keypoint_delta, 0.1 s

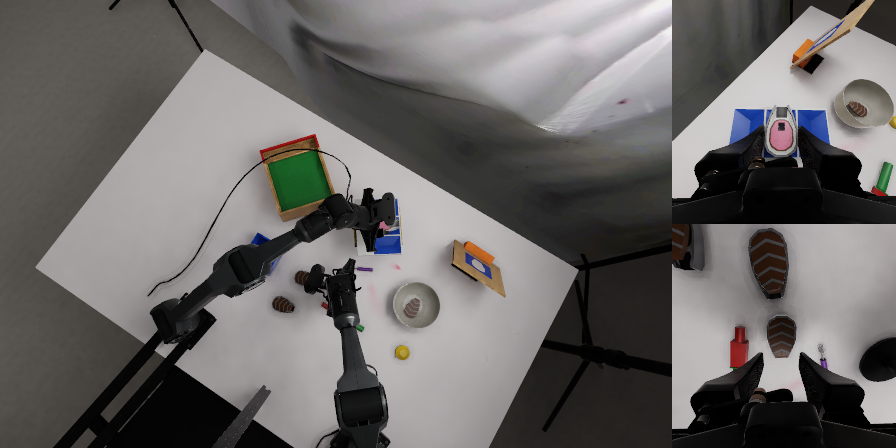R 18 1135 32, 0 100 0, 39 0 92, 46. L 134 1030 201, 60 80 1, 3 -1 -100, 42. Camera 1187, 0 98 19, 100 0 0

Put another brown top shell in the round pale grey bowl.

R498513499498500499501499507 L500513501498501503499501494
